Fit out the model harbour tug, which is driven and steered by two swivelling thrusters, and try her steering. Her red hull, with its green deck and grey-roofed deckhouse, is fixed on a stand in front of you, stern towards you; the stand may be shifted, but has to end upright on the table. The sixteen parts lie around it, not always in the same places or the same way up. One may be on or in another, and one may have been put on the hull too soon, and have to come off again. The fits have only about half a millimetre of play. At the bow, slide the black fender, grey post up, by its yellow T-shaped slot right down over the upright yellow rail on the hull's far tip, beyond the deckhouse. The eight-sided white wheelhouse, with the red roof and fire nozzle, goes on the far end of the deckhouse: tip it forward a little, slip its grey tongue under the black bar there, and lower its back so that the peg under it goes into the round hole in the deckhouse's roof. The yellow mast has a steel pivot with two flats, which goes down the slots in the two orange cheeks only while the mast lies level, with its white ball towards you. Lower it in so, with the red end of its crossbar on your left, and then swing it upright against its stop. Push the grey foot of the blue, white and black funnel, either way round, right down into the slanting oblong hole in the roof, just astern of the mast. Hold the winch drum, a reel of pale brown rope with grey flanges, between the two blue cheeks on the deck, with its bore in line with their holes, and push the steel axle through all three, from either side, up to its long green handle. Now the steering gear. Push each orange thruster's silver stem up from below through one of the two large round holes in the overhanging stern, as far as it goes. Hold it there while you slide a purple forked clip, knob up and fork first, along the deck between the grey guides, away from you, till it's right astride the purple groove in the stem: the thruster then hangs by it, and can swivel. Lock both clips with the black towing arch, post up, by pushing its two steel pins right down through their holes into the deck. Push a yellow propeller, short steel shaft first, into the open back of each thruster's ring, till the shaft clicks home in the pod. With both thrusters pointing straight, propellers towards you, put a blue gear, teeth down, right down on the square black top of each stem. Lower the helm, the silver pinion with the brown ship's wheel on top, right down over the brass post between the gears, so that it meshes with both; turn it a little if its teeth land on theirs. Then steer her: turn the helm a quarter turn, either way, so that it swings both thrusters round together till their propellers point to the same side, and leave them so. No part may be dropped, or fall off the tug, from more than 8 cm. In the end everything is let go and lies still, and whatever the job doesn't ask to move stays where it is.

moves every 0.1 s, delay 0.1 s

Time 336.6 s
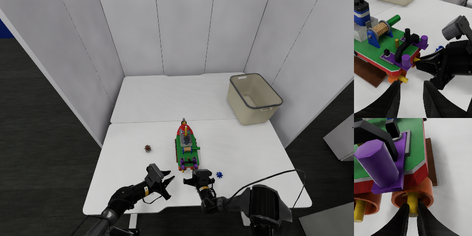C550 R523714334480541589595532507010 L492681324571540558564497423026

R500500503
hold
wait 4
R499499500500500501514
R500498499500500501508
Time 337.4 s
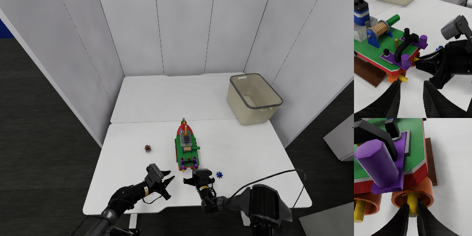C550 R523714335480542589595532507011 L492681324571540558564497423026

R500498499500500501505
R497498496
R497495492
R498491489
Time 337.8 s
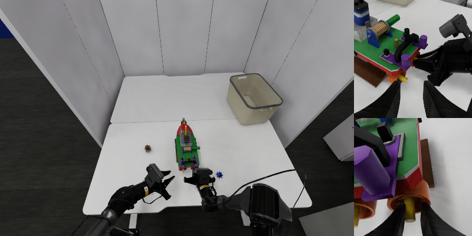C550 R524714336481542589595532505018 L492681324571540558564497423026

R503484485501497499500
R508478481501496498500
R521484481503489492500
R530491482504483487500
